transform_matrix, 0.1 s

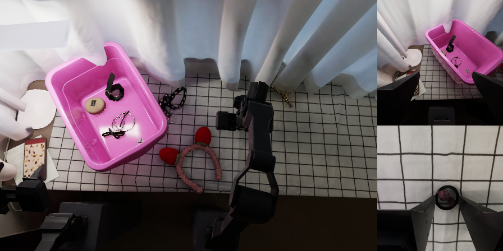R 378 -296 14, 17 0 -99, 0 -100 0, 34. L 153 231 339, 74 1 -68, 1 -100 0, 86. Camera 121 -125 859, 28 1 -96, 6 -100 0
right matrix: 0.986 0.002 0.166 0.378 0.002 -1.000 0.003 -0.296 0.166 -0.002 -0.986 0.014; gripper: 0.034
left matrix: 0.678 0.012 0.735 0.153 0.011 -1.000 0.006 0.231 0.735 0.004 -0.678 0.339; gripper: 0.086

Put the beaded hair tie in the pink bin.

right matrix: 0.984 -0.022 0.175 0.376 -0.022 -1.000 -0.001 -0.284 0.175 -0.003 -0.985 0.041; gripper: 0.000
left matrix: 0.678 0.013 0.735 0.153 0.012 -1.000 0.007 0.231 0.735 0.004 -0.678 0.339
